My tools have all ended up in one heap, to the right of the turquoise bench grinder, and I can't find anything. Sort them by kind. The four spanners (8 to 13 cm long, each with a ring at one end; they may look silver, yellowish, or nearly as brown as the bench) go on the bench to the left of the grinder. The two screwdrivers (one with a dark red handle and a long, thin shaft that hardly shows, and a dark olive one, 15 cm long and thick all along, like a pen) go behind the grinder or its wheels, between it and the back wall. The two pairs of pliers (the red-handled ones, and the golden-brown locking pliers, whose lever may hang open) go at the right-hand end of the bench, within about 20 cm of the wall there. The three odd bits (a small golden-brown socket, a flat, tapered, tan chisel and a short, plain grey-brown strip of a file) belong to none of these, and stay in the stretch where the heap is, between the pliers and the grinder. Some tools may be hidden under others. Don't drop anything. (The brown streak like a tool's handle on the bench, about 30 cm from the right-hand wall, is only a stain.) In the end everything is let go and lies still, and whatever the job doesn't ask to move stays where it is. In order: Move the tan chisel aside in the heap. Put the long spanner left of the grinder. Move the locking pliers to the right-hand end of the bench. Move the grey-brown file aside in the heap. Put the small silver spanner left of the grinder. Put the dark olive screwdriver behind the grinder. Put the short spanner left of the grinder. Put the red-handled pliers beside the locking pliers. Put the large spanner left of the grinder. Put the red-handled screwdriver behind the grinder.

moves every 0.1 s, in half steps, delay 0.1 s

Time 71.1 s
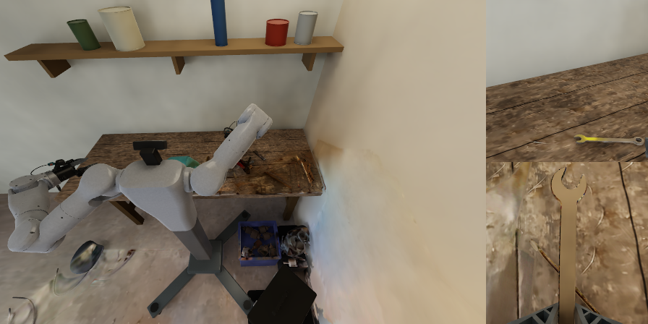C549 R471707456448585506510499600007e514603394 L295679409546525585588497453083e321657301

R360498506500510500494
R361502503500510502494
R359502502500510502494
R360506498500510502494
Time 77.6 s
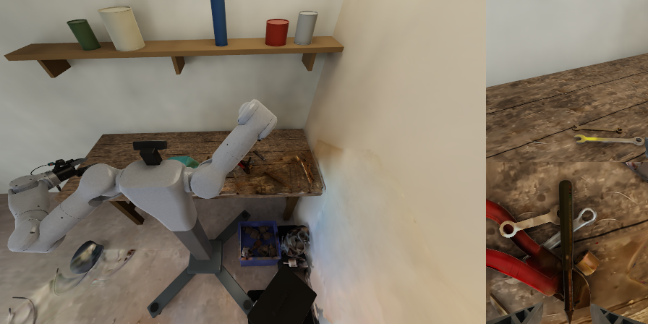C549 R510693445500600499596500472024e516590378 L295679409546525585588497453083e321657301

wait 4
R500522502502498499500
R500546502504498499500
R495582495504496501500
R495602495506496501500e516540529
R492604492504496501500e510542533
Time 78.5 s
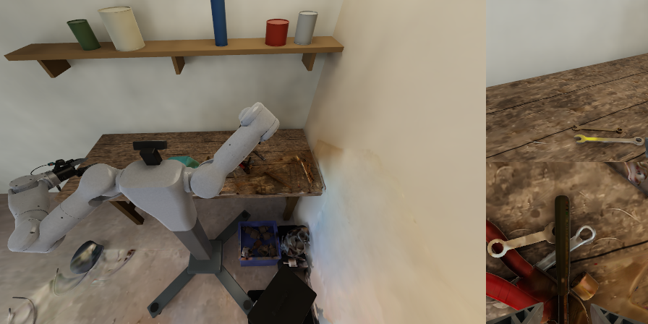C549 R511703447502600505597500474024e519594380 L295679409546525585588497453083e321657301

R499598489502496499500
R496584493
R494572492
R499540498
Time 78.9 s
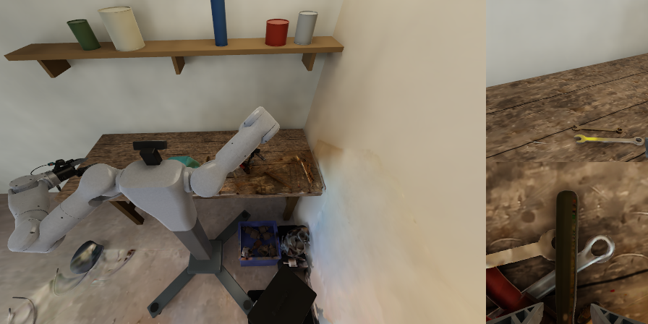C549 R510722447502600508597500476024e521602385 L295679409546525585588497453083e321657301

R499516496
hold
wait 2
R498506500
R498510500
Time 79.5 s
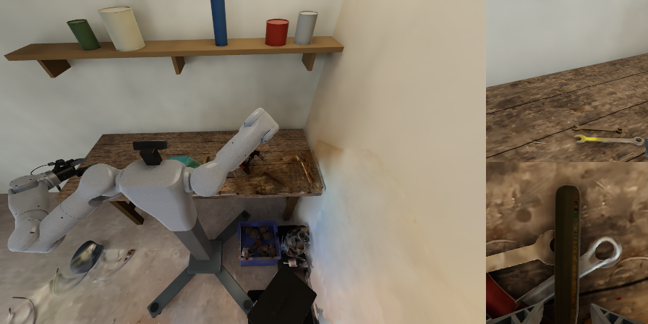C549 R510724447502600507597500476024e521604387 L295679409546525585588497453083e321657301

R500510500
R500508500
R500508500
R500508500
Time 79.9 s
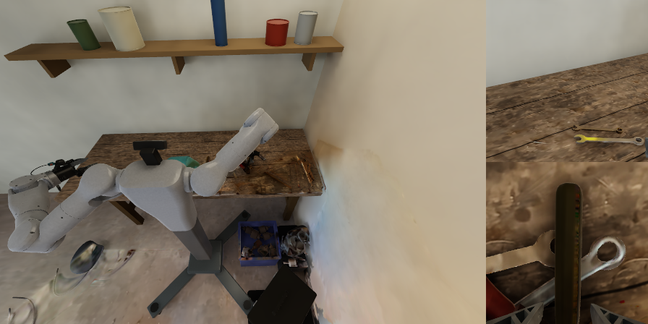C549 R510725447502600507597500476024e520605388 L295679409546525585588497453083e321657301

R500510500
R500508502
R500508500
R500508500e508512500
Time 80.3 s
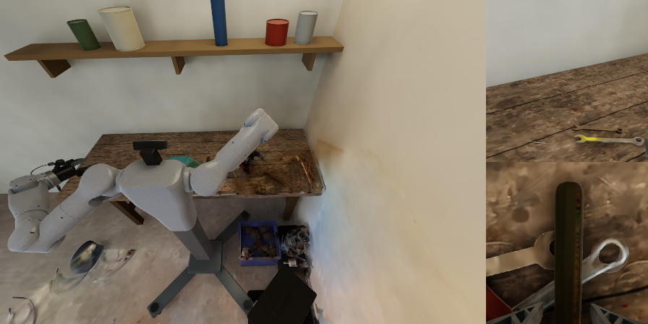C549 R510727447502600507597500476024e521606389 L295679409546525585588497453083e321657301

R500510500e508514500
R500510500
R502506500
hold
